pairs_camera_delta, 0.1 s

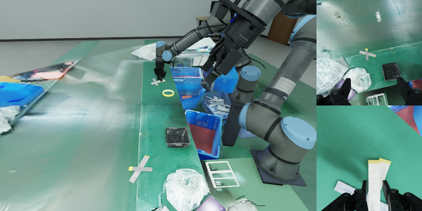R 15 -234 1449, 0 83 56, 67 41 -61, 34. L 138 -86 474, -49 68 54, 14 -55 82, 87. Camera 642, -1 -83 -56

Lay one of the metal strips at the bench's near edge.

R: position x=+0 y=+2 z=+1 rotation rx=+0.1 ry=+0.0 rz=-0.1 grip=+1
